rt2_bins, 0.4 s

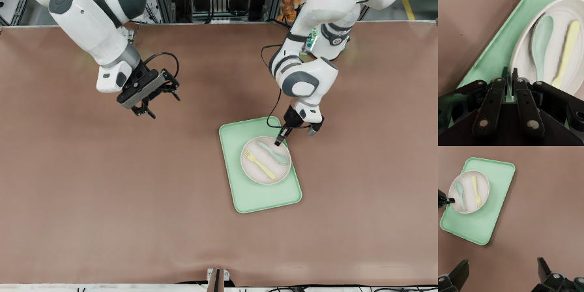R 480 -147 307, 17 37 -92, 53 -82 -23, 86. L 493 251 41, 42 -30 -86, 69 -51 51, 5. Camera 828 27 937, -34 -2 -94, 0 100 -2

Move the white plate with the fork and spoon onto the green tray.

0 128 128 128 128 128 128 0 128 128 128 128 128 128 209
